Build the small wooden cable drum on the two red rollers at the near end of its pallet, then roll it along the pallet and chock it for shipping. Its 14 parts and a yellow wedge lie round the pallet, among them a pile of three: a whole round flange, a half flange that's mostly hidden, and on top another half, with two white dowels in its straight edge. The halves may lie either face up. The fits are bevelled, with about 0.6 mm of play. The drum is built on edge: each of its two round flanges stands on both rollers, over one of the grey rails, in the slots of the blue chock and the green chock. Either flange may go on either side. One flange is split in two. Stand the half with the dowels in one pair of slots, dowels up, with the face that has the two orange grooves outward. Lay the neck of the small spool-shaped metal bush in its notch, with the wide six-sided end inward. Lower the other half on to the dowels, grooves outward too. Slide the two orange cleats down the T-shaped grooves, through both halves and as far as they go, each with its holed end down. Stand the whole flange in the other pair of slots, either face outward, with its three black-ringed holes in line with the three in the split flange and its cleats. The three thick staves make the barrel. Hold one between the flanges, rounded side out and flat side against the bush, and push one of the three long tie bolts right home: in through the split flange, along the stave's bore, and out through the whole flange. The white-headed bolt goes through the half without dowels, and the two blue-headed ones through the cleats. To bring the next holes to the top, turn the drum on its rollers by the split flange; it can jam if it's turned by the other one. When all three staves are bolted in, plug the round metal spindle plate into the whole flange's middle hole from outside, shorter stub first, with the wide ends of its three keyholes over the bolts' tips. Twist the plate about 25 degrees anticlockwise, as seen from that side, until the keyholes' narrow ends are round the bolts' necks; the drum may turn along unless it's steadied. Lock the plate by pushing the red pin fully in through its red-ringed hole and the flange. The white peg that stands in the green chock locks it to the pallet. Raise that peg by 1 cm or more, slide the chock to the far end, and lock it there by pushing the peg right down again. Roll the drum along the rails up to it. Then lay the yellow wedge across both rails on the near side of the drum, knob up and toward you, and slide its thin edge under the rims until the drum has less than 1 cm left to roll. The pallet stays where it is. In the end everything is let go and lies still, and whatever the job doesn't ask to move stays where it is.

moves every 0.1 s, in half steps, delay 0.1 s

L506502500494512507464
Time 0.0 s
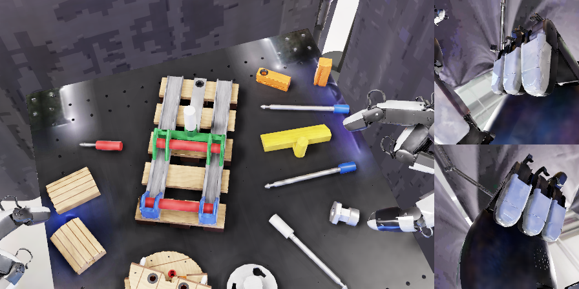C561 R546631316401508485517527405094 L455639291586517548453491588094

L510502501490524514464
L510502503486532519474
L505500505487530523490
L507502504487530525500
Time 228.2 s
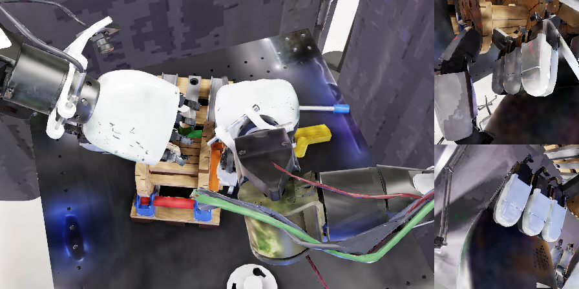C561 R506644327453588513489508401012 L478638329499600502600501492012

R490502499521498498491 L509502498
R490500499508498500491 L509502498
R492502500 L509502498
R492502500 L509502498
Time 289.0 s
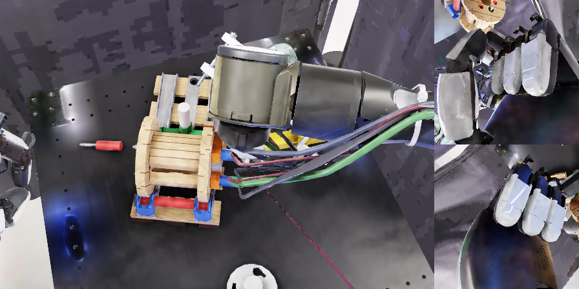C561 R514638327478594473488470405022 L448625308562576519505472596000

hold
R506500500503488505500 L527512493498508508540
R515500498506476510500 L553524488497516518540
R518502497506478510500 L560524487497518518538
R525500501505478512500 L568526486497520518524
R525498501508472515500 L569530484498522522515
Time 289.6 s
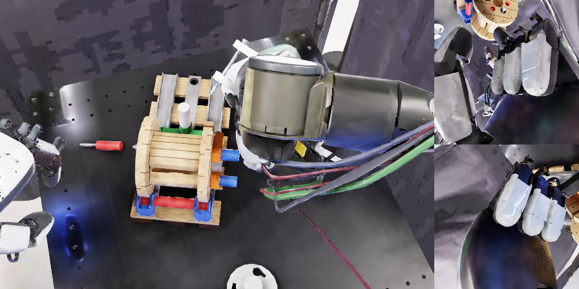C561 R516637326476593473505473404022 L456629306553584512517475595032

R521500500505482512500 L553520488498516516510
R527500499508480510500 L560522487500518516507
R529498500509472513500 L563526484500522523506
R535496495512468518500 L572532480499526525505
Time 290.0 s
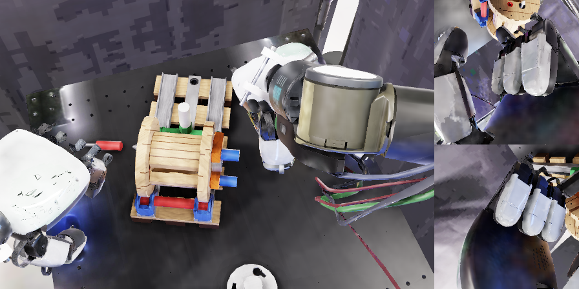C561 R519637325473592473525480405022 L465635303541591506531480593037

R542496499512470518500 L580530483503528528505
R546496500515470514500 L580530483505528526505
R546494500517470515500 L576530481505528526505
R546494498517468513500 L576532480504528524505
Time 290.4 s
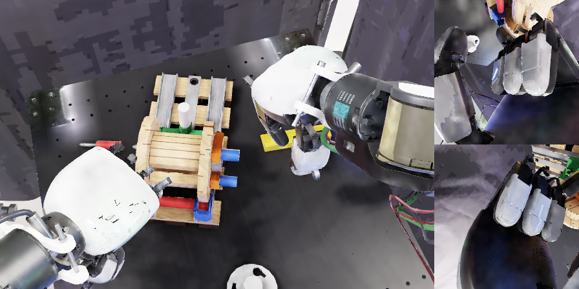C561 R525636325469592476547493412022 L478640300524597503550485585037

R549494497518468511500 L574532481506528524505
R549494497518470509500 L576530480508528525505
R549492497518470509500 L577530478508528523500
R549492497519468507500 L577532478508530523500
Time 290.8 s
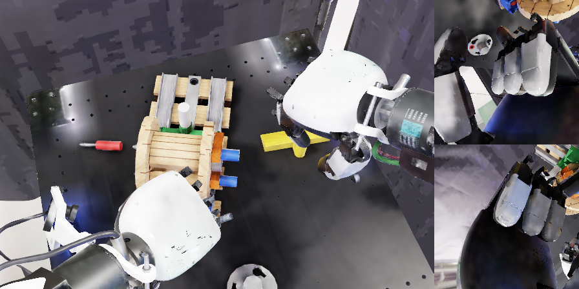C561 R533634324468593480566507425022 L490646297507600506566491574037

R548492499520468503500 L577532478511530522500
R546492498520468503500 L579534476513528520500
R545492496518468503500 L581532477515530521500
R542492497516470500500 L576530481517530521500
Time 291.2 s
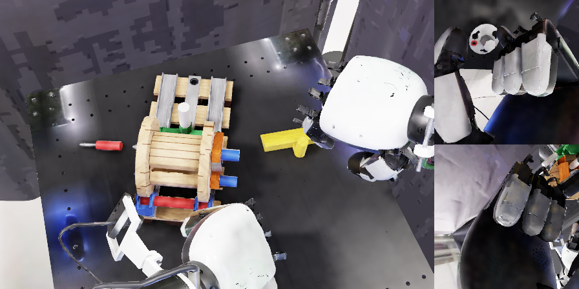C561 R540633322469594485581518444022 L502652294493599515580497561037

R541494503516474496500 L570528478511524513500
R532496503511480497500 L559524481508520508500
R520498501507488498500 L541514486505512505500
R521496500508484500500 L523506492501506502500
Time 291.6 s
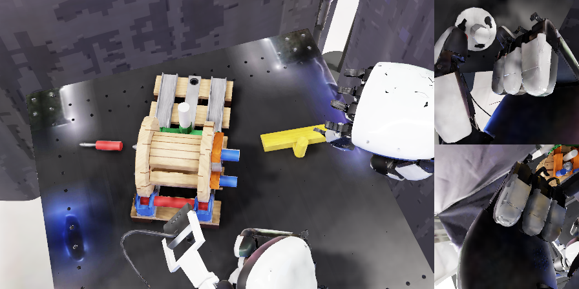C561 R546632322472595489588521458022 L512656291488597522587500550038

R523496498511478499500 L512502495
R528496497508480500500 L505502497
R520498501506488500500
R515498500502490499500
